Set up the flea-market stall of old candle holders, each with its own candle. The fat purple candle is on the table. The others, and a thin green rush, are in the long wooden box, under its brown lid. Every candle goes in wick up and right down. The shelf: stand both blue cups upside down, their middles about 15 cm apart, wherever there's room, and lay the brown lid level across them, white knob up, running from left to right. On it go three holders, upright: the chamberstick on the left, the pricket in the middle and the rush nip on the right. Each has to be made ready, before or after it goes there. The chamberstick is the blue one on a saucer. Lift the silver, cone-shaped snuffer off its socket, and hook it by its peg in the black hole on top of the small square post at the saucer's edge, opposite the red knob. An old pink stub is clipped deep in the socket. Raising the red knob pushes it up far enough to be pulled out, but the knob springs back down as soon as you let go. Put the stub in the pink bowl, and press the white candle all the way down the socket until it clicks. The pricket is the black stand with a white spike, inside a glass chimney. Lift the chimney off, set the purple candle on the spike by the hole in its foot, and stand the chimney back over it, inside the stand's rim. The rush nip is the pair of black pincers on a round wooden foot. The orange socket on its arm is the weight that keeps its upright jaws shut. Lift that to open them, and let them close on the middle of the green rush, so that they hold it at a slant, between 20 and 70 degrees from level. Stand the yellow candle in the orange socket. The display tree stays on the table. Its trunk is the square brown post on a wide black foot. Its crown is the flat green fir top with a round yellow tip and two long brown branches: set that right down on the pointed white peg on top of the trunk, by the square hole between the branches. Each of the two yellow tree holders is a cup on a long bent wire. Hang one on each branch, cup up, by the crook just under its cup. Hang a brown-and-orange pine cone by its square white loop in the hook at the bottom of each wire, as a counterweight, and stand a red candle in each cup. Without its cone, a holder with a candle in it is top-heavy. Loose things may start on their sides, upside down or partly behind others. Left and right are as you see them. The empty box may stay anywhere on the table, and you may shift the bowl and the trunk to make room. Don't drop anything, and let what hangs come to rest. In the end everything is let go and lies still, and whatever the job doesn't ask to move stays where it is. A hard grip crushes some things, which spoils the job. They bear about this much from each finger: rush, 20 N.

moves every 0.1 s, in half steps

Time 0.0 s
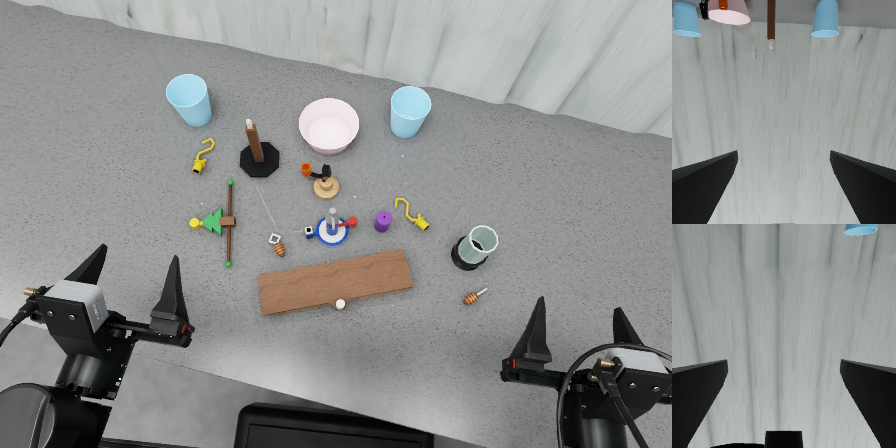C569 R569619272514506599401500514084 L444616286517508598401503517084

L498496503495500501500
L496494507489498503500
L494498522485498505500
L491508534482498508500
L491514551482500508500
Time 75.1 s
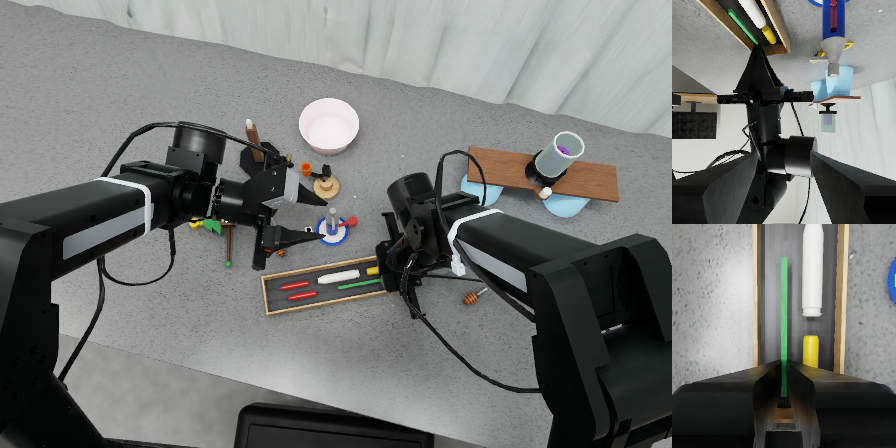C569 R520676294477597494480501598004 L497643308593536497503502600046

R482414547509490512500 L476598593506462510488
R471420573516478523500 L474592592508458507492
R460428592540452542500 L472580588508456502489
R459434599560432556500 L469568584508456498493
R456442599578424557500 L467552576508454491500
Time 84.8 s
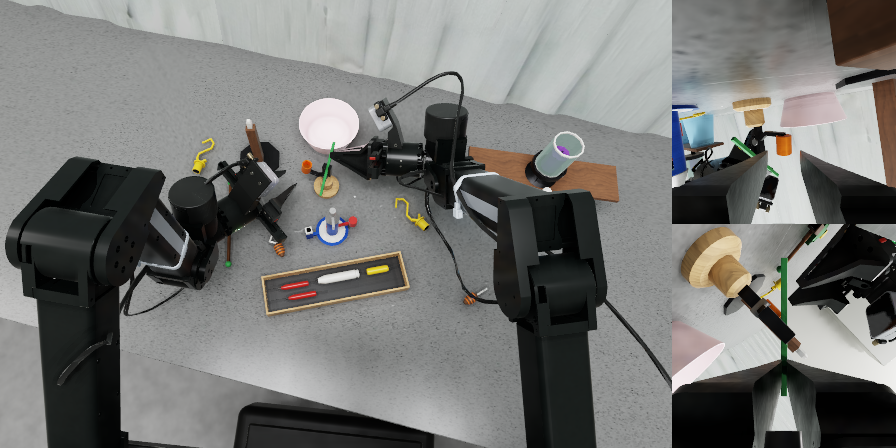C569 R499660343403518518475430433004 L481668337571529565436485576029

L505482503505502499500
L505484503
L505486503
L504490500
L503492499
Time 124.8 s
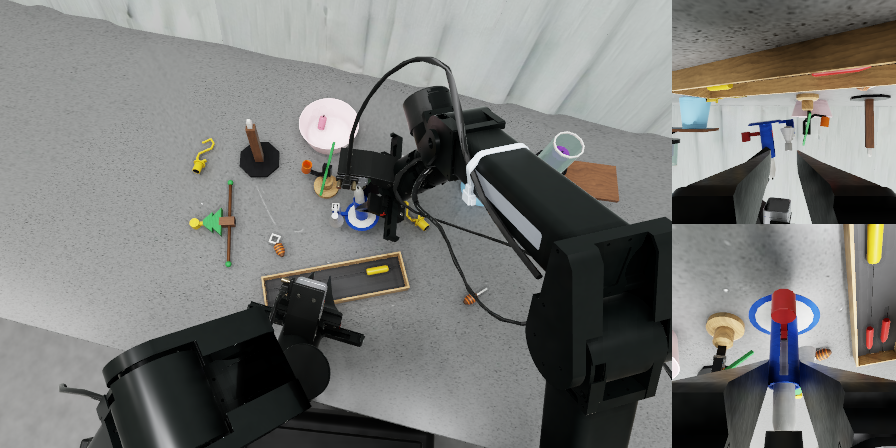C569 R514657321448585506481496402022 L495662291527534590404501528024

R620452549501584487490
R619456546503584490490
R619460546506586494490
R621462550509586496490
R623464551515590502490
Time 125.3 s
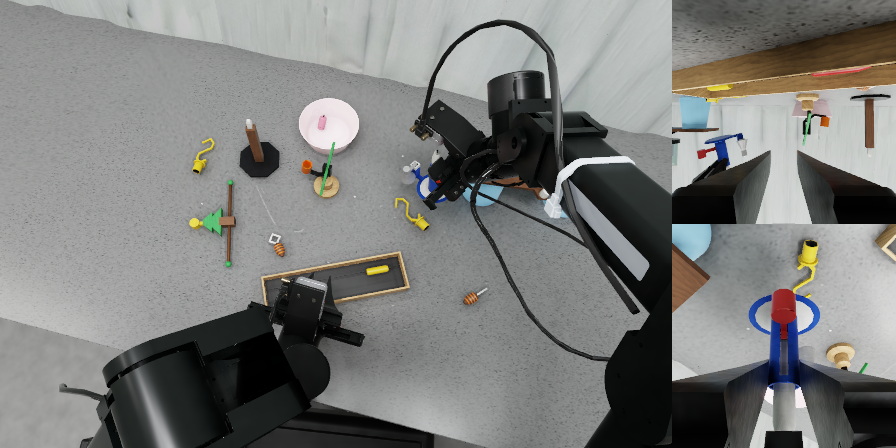C569 R544649331472589537423502436022 L495662291527534590404501528024

R625466552519592504490
R617470550524590507490
R608474549527588509490
R581486540526574511490
R560494533526564511490
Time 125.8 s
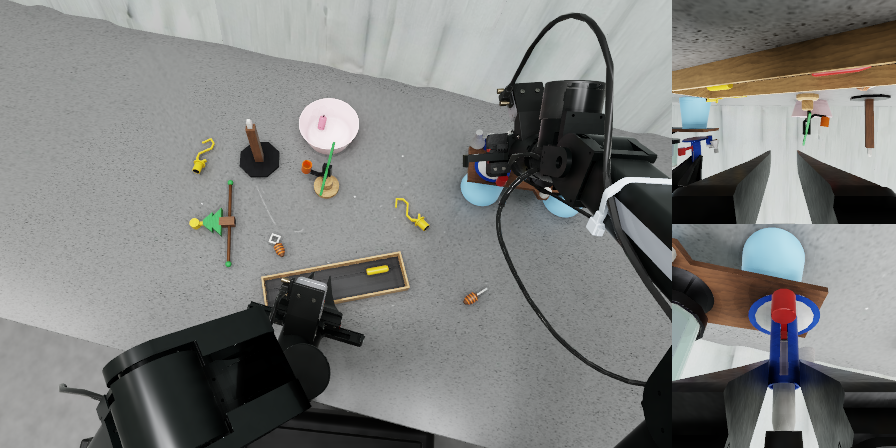C569 R568648338501582558400503498022 L495662291527534590404501528024

R530502524519540507490
R514506520515522502490
R505502515512508500490
R503496511507504500490
R502488513507502500490
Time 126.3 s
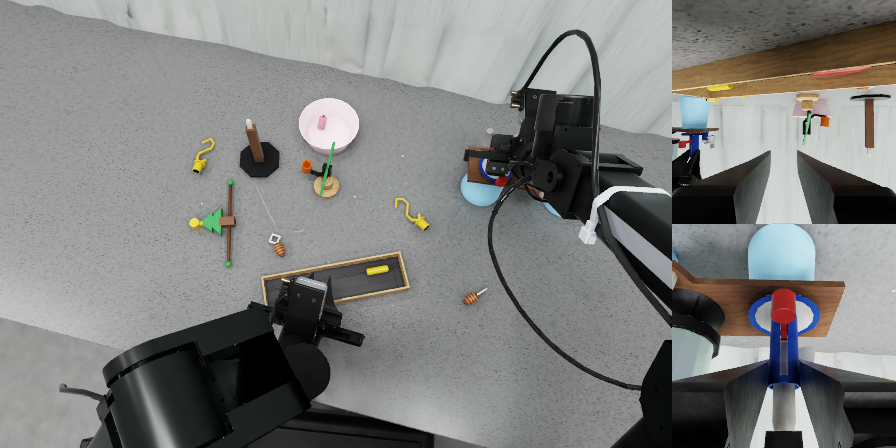C569 R570650339507579561401500512022 L495662291527534590404501528024

R502488513506500497490
R502488513506500497490
R502488513506500497490
R501488510505500499490
R500492507
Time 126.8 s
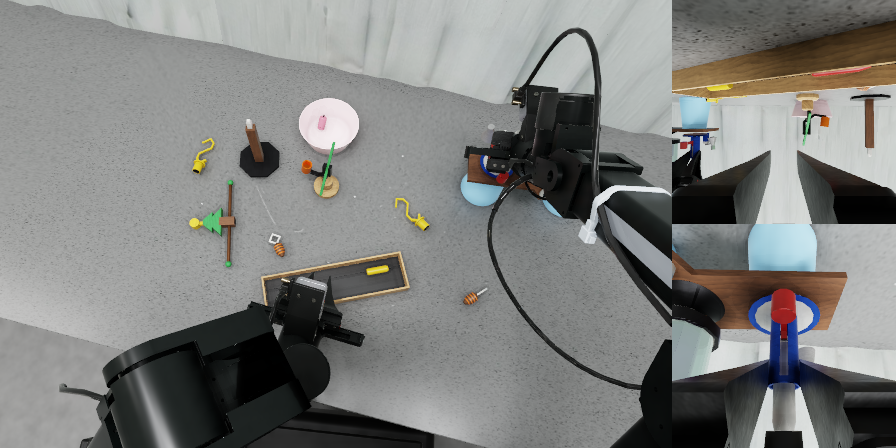C569 R571649340507578563401500512022 L495662291527534590404501528024

R498496503
hold
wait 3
R503496499502504501490
R504492500502506501490
R503500499
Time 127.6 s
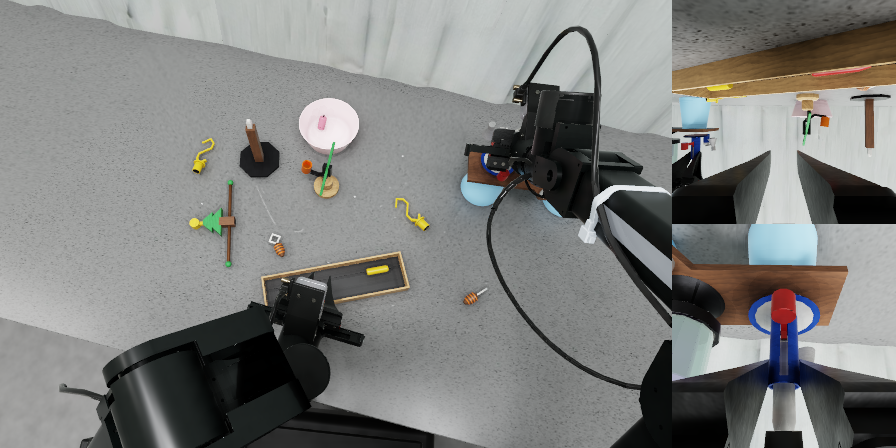C569 R571649341509577563401500513022 L495662291527534590404501528024

R501508498
R498508499
R499514497
R499520497
R500518496
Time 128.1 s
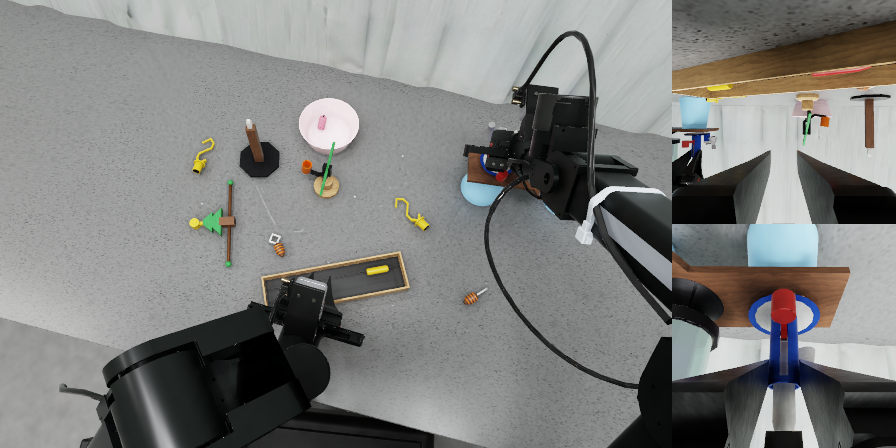C569 R571650341509576564401500514022 L495662291527534590404501528024

R500512496
R499506497
R499506497
R499506497
R499506497
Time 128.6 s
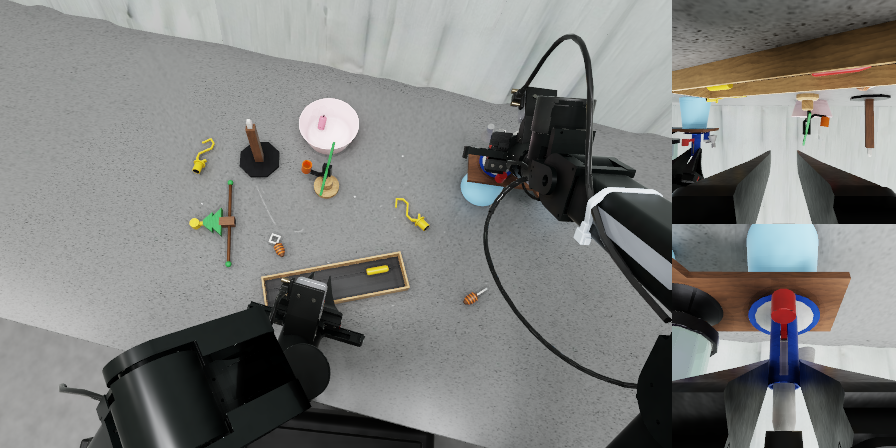C569 R571651341509577564401500514022 L495662291527534590404501528024

R499504497
hold
hold
hold
R500500500500500500514
R500500500500500500513
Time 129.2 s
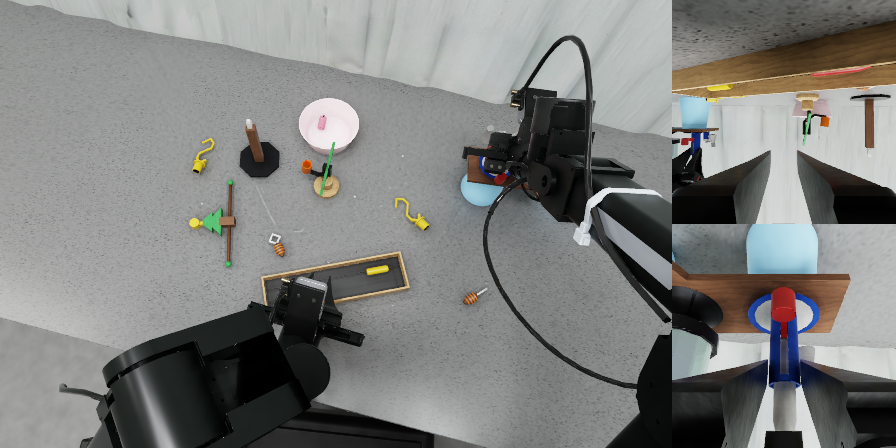C569 R571651341509576564401500514029 L495662291527534590404501528024

R501500498500500500510
R500502496
R497490485
R497474473
R494458462
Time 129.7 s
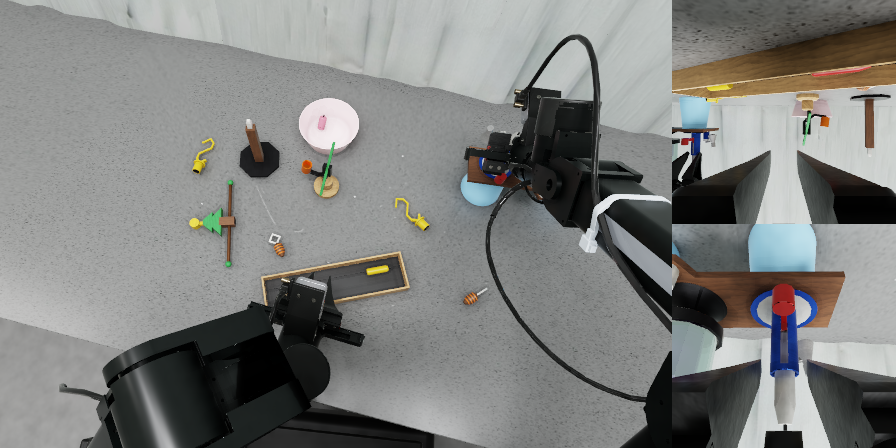C569 R571647338509576565401500514034 L495662291527534590404501528024

R495452453
R480468458
R467486469
R438518480498490503500
R419534488501480505500
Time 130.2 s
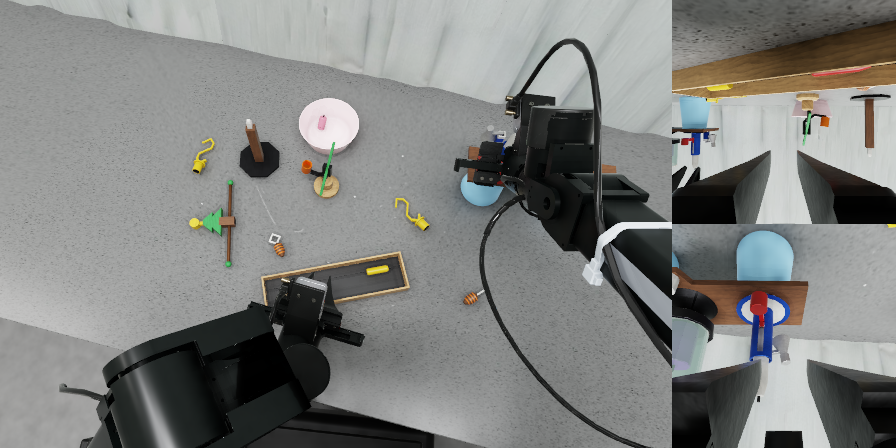C569 R562643331506576565401499510034 L495662291527534590404501528024

R397550498508464510500
R384558504516450512500
R378564507521438512500
R375562512525434512500
R375560515530430513500
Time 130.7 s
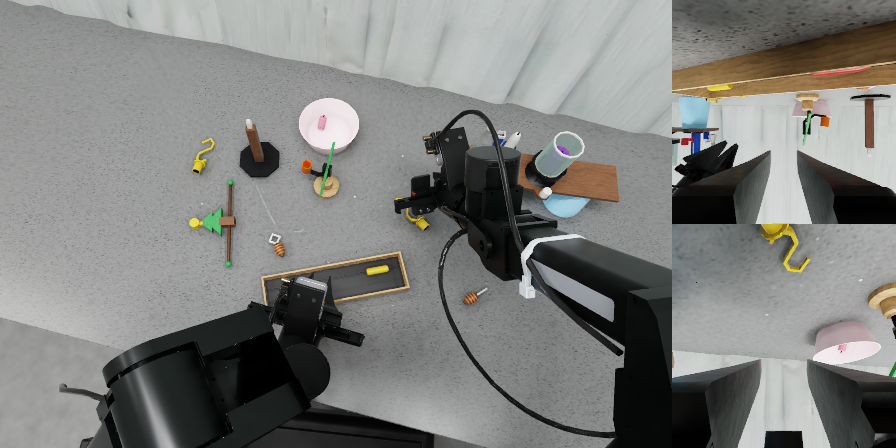C569 R535659332470567568406490469034 L495662291527534590404501528024

R375560512531428514500
R382556512532430512500
R386550512534432513500
R404540513532440512500
R419534508529448510500
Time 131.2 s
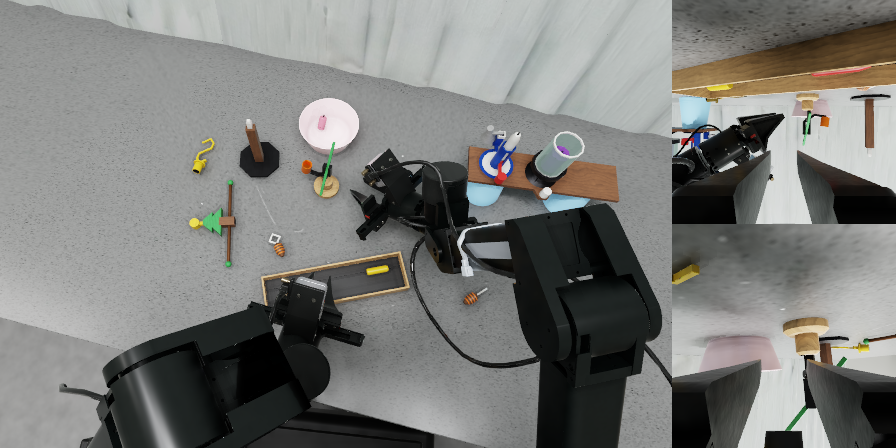C569 R510674336432547556434494425034 L495662291527534590404501528024

R440522507524460507500
R456516504518468506500
R477508500510480503500
R491506495503490502500
R495504493
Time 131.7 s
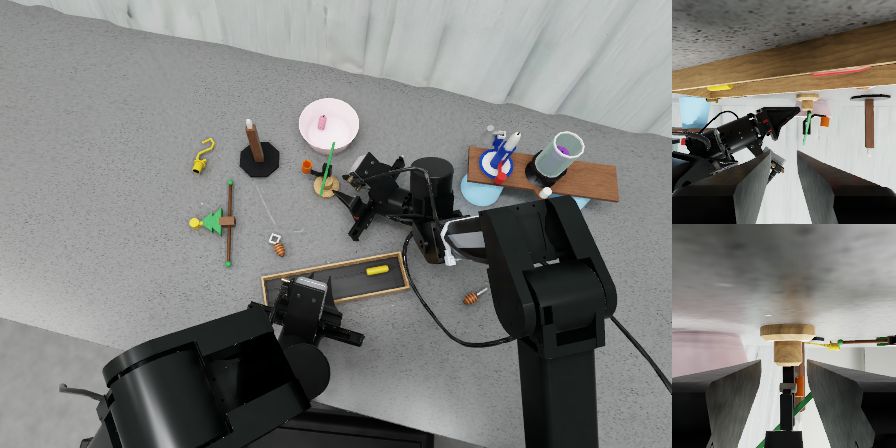C569 R503676338422539549447500415034 L495662291527534590404501528024

R499504495
R499504495
R497506494
R499504495
hold
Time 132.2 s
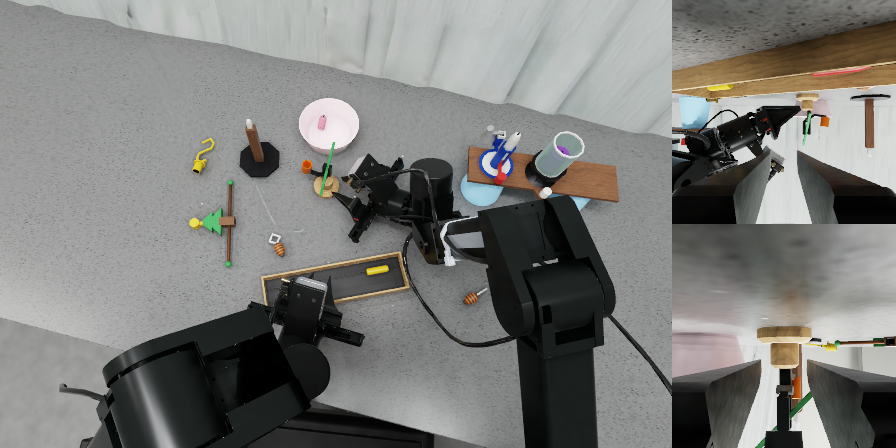C569 R502677337421539548448499415034 L495662291527534590404501528024

hold
hold
R486508508
R472514516
R467518518
R472516516
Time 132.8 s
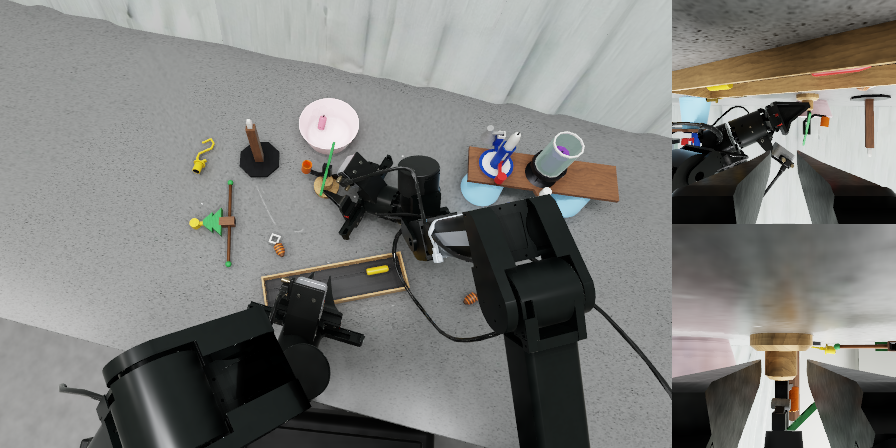C569 R497679339420538547450500414034 L495662291527534590404501528024

R483514513
R488510512
R496506507498502499473
R500504504498502499473
R500504500497502501483
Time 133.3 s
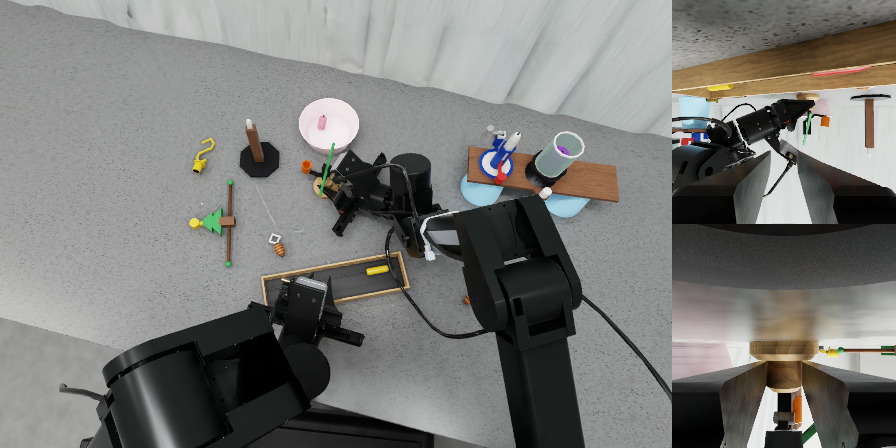C569 R495680341420538547449500414025 L495662291527534590404501528024

R500504500497502501483
R502492501498502499483
R500480500
R502452501
R500422504
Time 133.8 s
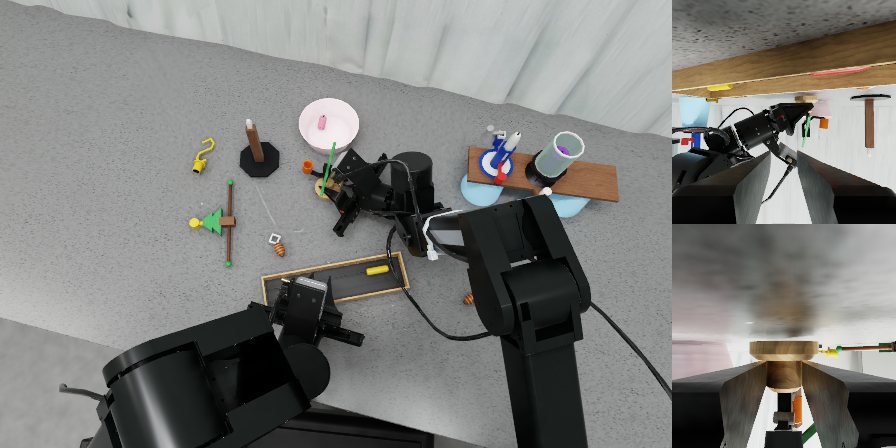C569 R496676340422541546448498414025 L495662291527534590404501528024

R505384512504500500490
R513368514504500498490
R534368517500502496490
R551374523500502493490
R573384529500502493490
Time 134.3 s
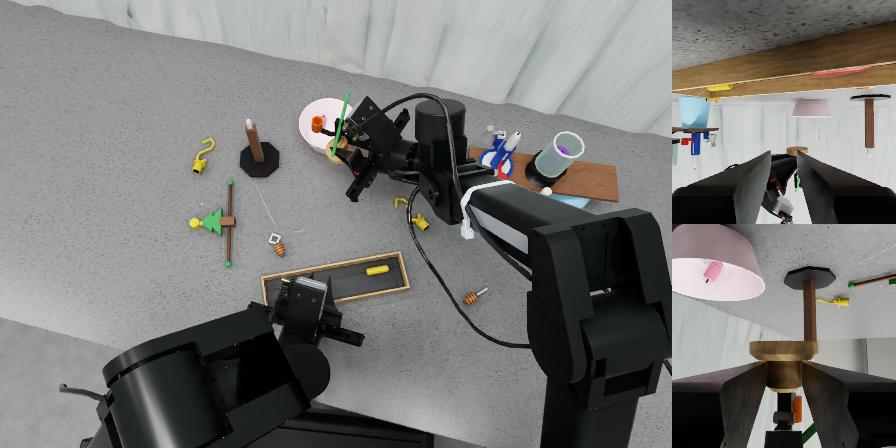C569 R503648344424544548447500415025 L495662291527534590404502528024

R585394529499502495490
R600412526498502496490
R610424525498500496490
R618434520498500496490
R619442514
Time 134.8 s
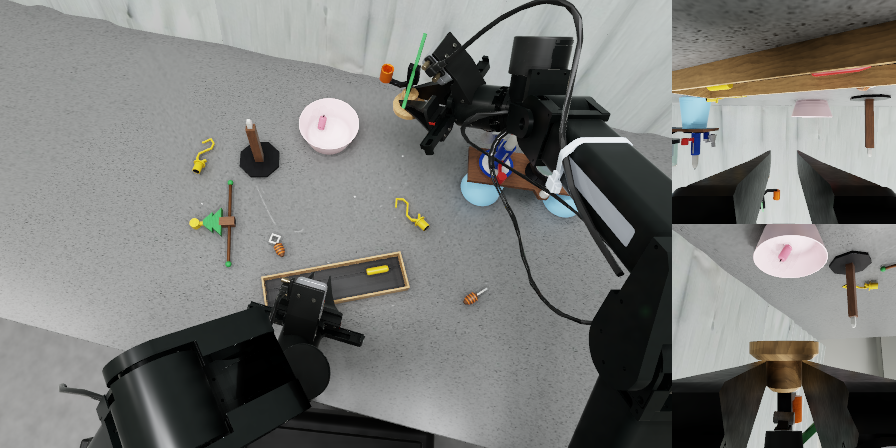C569 R530630352428548550443501418025 L495662291527534590404502528024

R623458504498498499490
R624468498497500501490
R625474492
R624476487500500504490
R623482477501500505490
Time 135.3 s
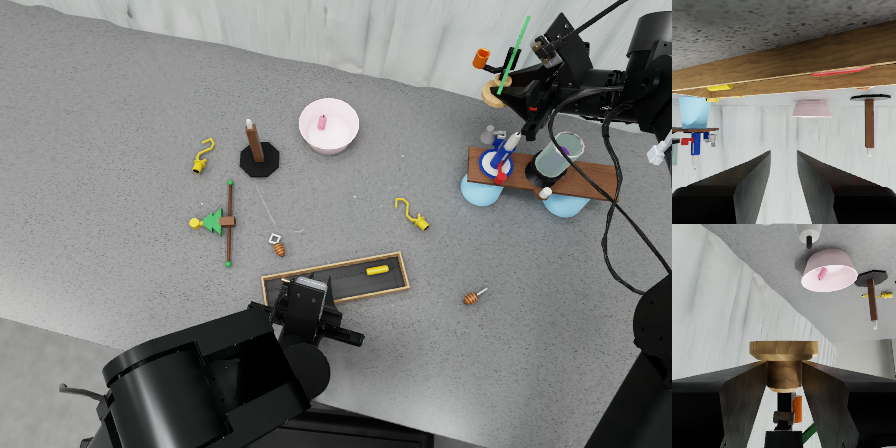C569 R562625353431550552440500420025 L495662291527534590404502528024

R623488472501500505490
R621494467502502508490
R618500460504502509490
R613512457506504510490
R609522452507504511490
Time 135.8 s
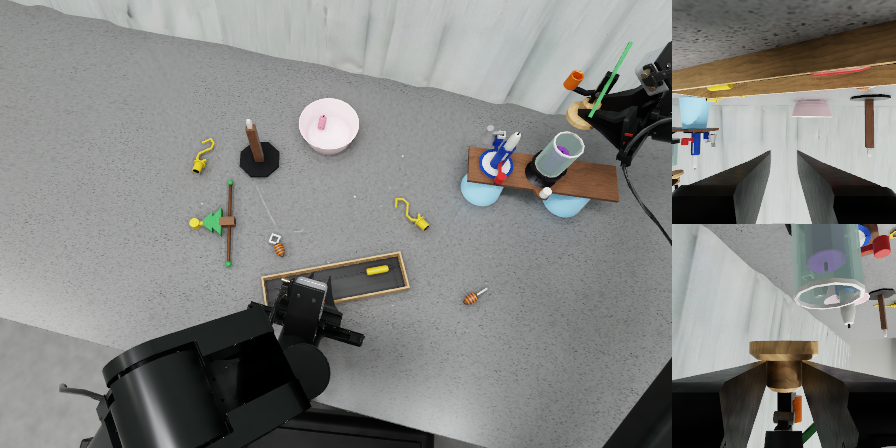C569 R594629345433548556435498424025 L495662291527534590404502528024

R596540454509506512490
R584552456510506511490
R560566468511504509490
R544574477513504510490
R520568489511504509490
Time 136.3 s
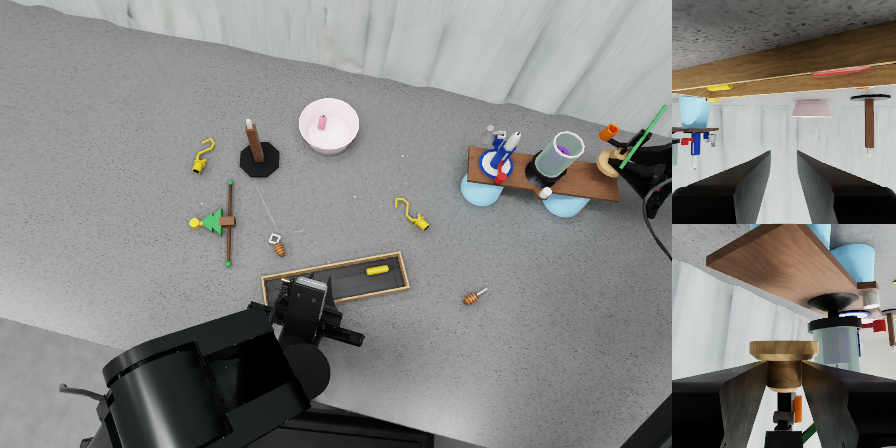C569 R611648335434544562430497428025 L495662291527534590404502528024

R511554497510502506490
R502530504510500506490
R498516503508500507490
R498500503508500507490
R499490502506500506490
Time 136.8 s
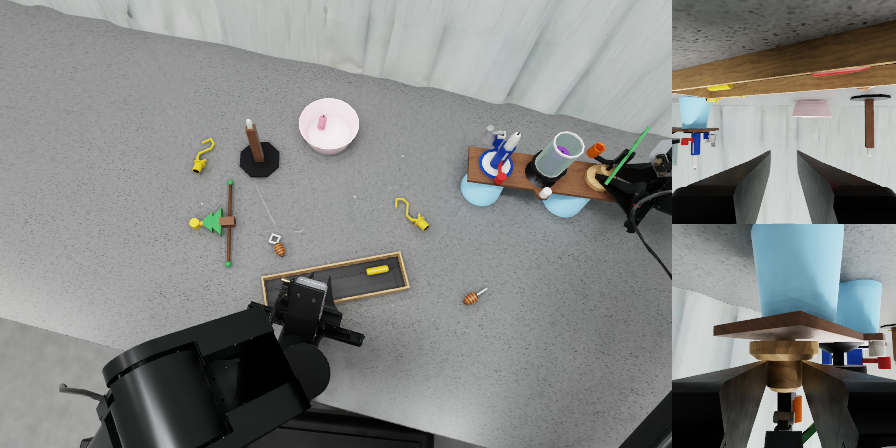C569 R613657335435542563430500429025 L495662291527534590404502528024

R497484501505500507490
R496484500505500507490
R497484501505500507490
R497482501503500506490
R499484502
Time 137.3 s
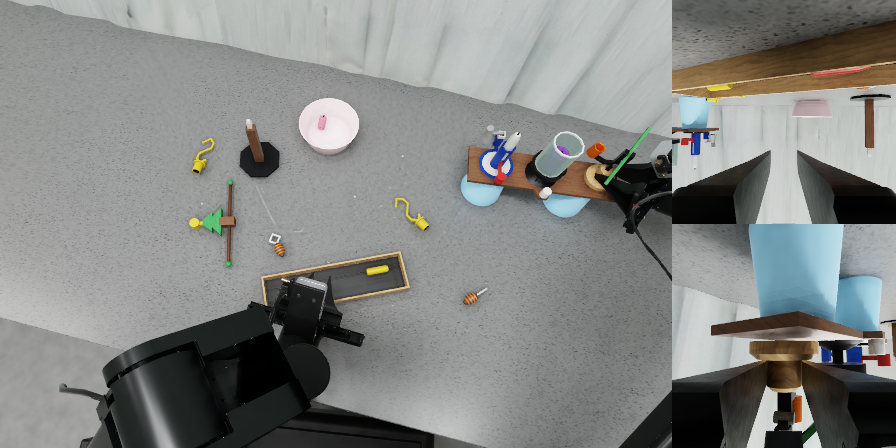C569 R612657335434540564430499429025 L495662291527534590404502528024

R500488500
R500490500
R500496500
hold
hold
R502498501501498498490
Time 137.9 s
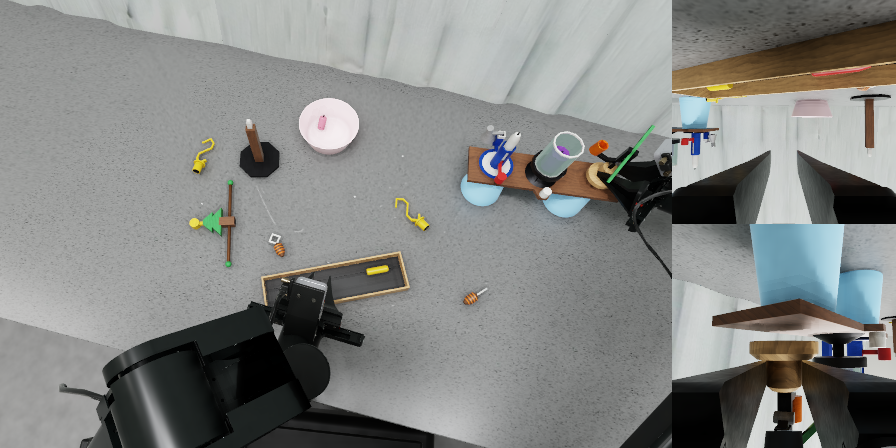C569 R612655336434539564430499429025 L495662291527534590404502528024

R503494499502498497490
R503506499
R502518497
R501518498
R501522498
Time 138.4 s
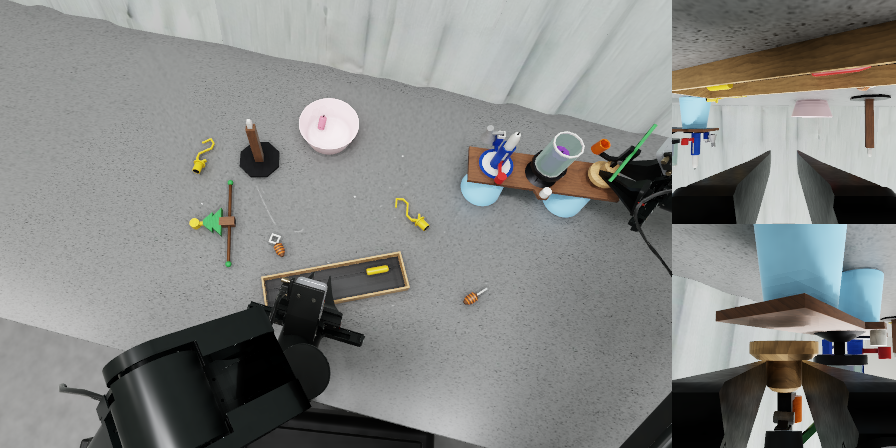C569 R613655336434539564430500428025 L495662291527534590404502528024

R499524497
R499522497
R501518498
R500514500
R500512500
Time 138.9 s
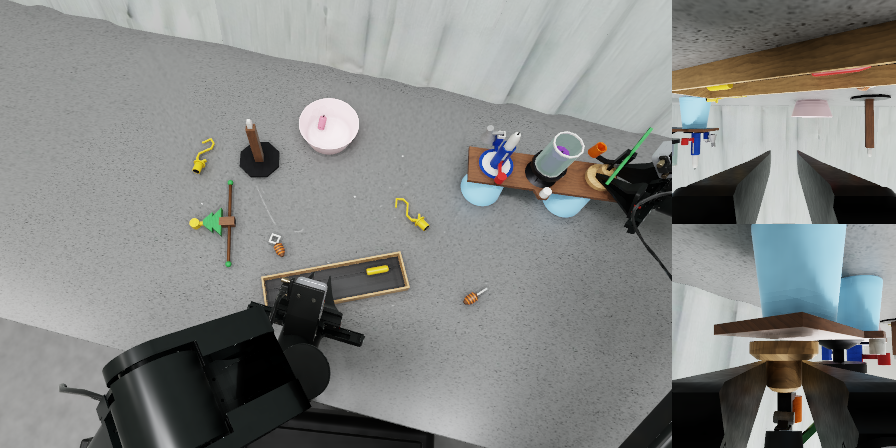C569 R613657335434539564430499428025 L495662291527534590404502528024

R500510500
R500510500
R500510500
R501508498
R501504498
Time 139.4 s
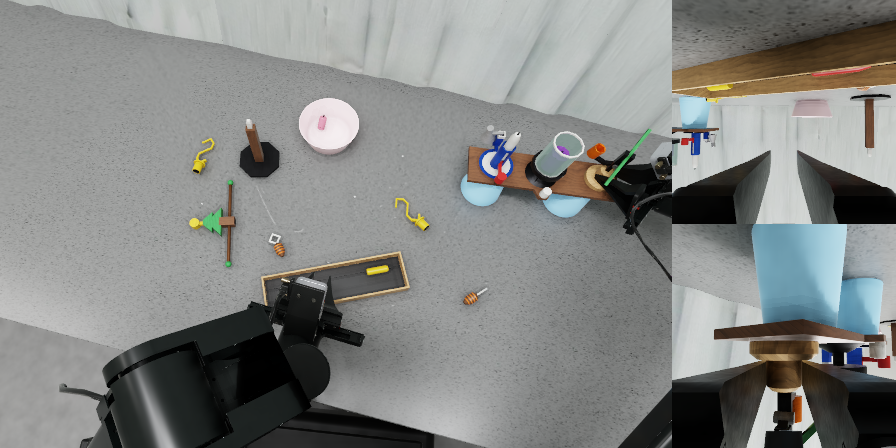C569 R613658335434539564430500428025 L495662291527534590404502528024

hold
hold
R500502500498500499514
R500502500499500497510
R500502500500500500507
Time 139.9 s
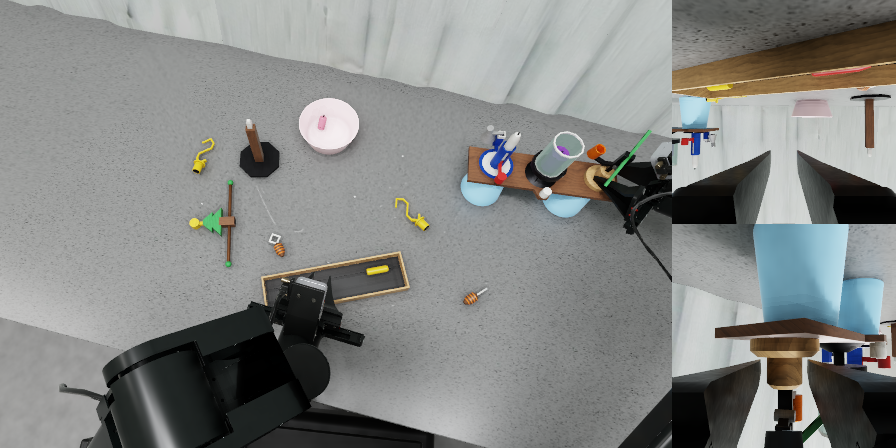C569 R613658336434539564430500428035 L495662291527534590404502528024

hold
R509496489
R519490479
R533482468
R537482461
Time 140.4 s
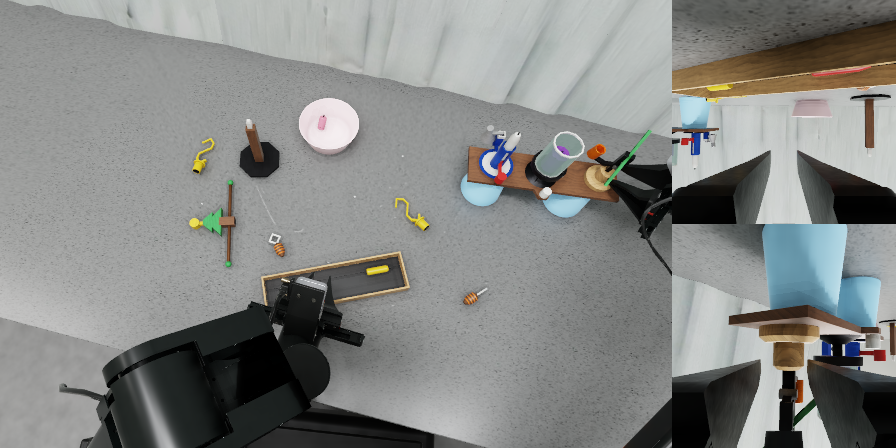C569 R618655332435539565430502428035 L495662291527534590404502528024

R521472464485502510500
R503462471474502517500
R464454470451506529500
R437452461429510537500
R407458457415516538494
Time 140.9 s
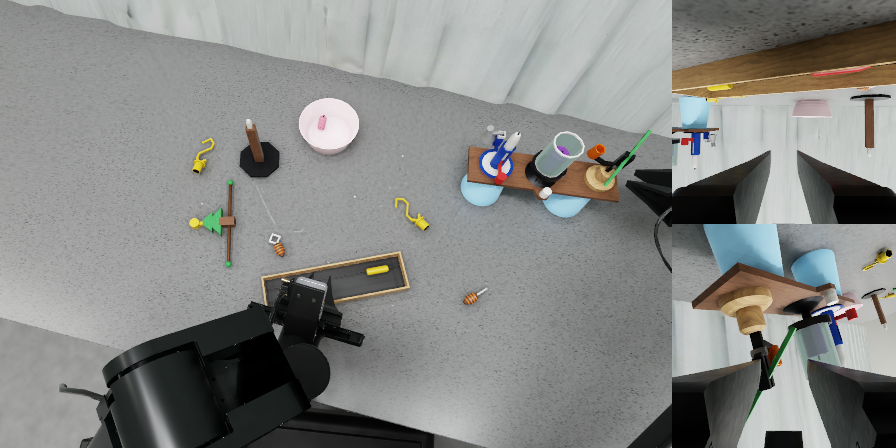C569 R613644325430545555430467437033 L495662291527534590404502528024

R389460456409520537494
R381474458406526531500
R376488458403530527500
R375498460407534517491
R374504461408536511491
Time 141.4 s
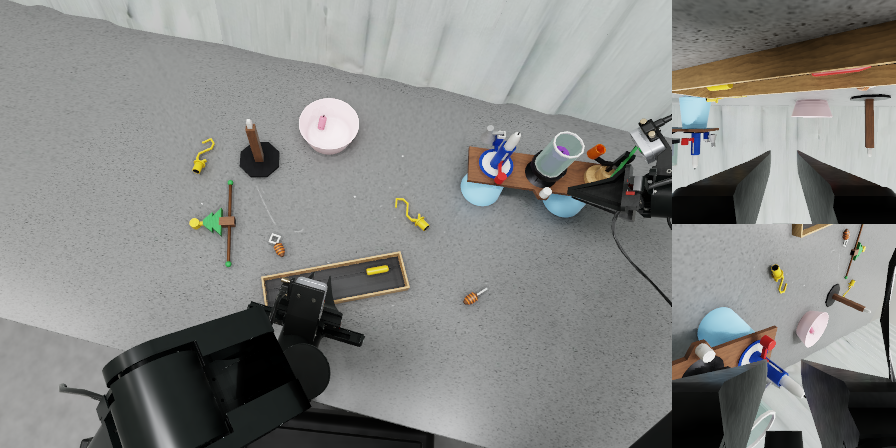C569 R582638314426561530435424493023 L495662291527534590404502528024

R379512466414538505495
R383518466417540500500
R386526468422542494500
R390532470426544492500
R392542471429548486500
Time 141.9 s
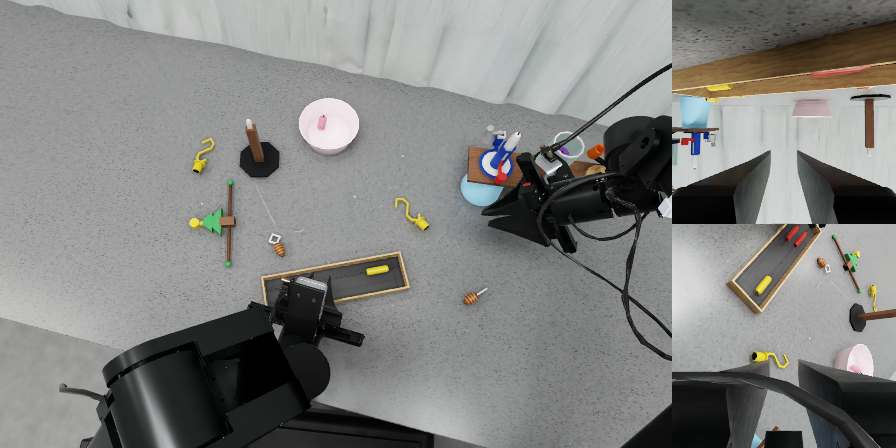C569 R552642306432573508443440556021 L495662291527534590404502528024

R396550472432550481500
R399562475437552477500
R404574478441554475500
R420586483450550475500
R436596486457548475500
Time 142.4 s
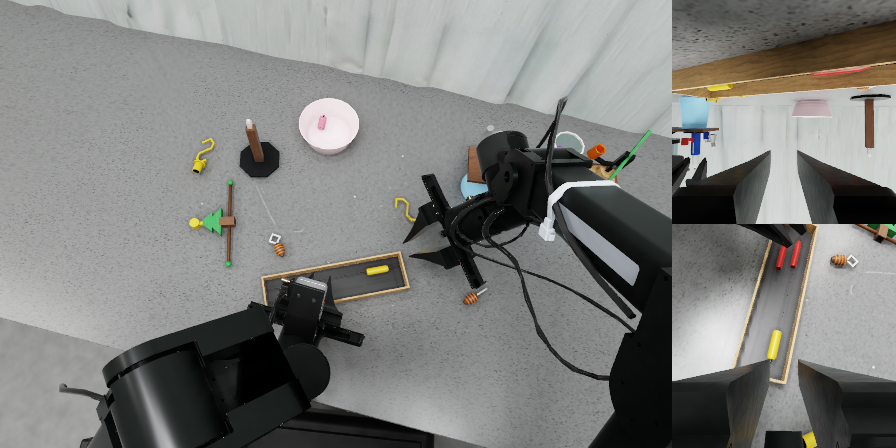C569 R527658299444582493464483592021 L495662291527534590404502528024

R463592492467538476500
R479584497476530481500
R495566501487522486500
R500552500491514488500
R503528502496508491500
